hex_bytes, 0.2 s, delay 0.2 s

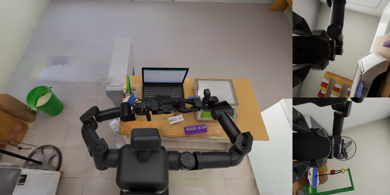R 217 996 471, -99 7 -9, -7 25 97, 58. L 190 989 471, 100 -6 7, -5 26 96, 58. Camera 1255, 0 88 48, 100 0 0

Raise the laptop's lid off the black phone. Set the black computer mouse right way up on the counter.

7FD7FB8008008008003DC8008008008008008008E9
